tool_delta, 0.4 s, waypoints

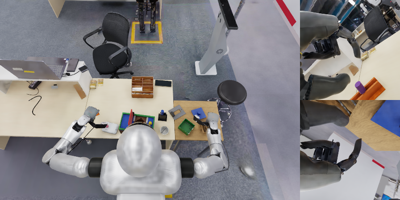R 493 1332 567, 22 96 15, 26 -21 94, 36, tips 46 121 108, 42 166 117, 15 109 55, -1 115 59, -24 114 57. L -419 1236 550, -26 90 36, -47 21 -86, 38, tips 43 -118 96, 45 -153 129, 17 -105 64, 1 -110 63, -23 -110 63. Camera 1402, 0 88 48, 100 0 0

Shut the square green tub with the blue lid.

R572542507511507518505t500500500i500500500l500500500 L500500500500500500502r500500500l500500500
